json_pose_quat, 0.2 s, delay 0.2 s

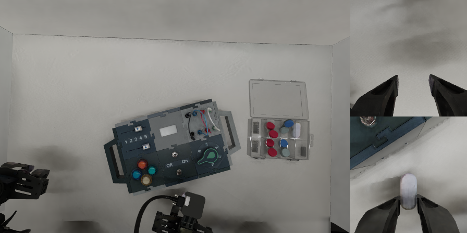R 158 -27 69, 12 -6 -99, -28 -96 3, 22. L 280 379 113, 0 1 -100, 26 97 1, 39. Camera 420 9 631, 3 -2 -100, 1 -100 2
{"right": {"position": [0.158, -0.027, 0.069], "rotation": [0.023, 0.988, -0.139, 0.065], "gripper": 0.022}, "left": {"position": [0.280, 0.379, 0.113], "rotation": [0.002, -0.129, -0.992, -0.005], "gripper": 0.039}}

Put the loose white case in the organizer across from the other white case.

{"right": {"position": [0.177, -0.079, 0.082], "rotation": [0.016, 0.991, -0.131, 0.014], "gripper": 0.011}, "left": {"gripper": 0.040}}
